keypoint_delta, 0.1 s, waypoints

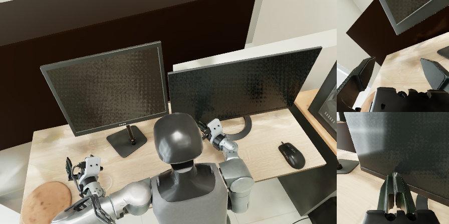R 76 828 583, -63 5 78, 78 1 63, 0. L -377 774 408, -50 7 86, 72 58 38, 81. Camera 927, -5 78 62, 100 7 0

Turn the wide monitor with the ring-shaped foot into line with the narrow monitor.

R501500501499500499499500499 L514529486486508496477520477
